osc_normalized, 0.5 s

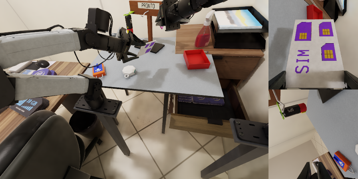R 326 89 236, 57 66 -48, -46 -22 -86, 11. L 215 156 167, 51 -71 -48, 7 -52 85, 67. Camera -241 4 438, 62 29 -73, 28 -95 -14

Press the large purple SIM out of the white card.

[-0.036, -0.050, -0.114, -0.379, 0.175, 0.193, 1.00, -0.141, -0.176, -0.256, 0.376, -0.220, -0.039, 0.48]
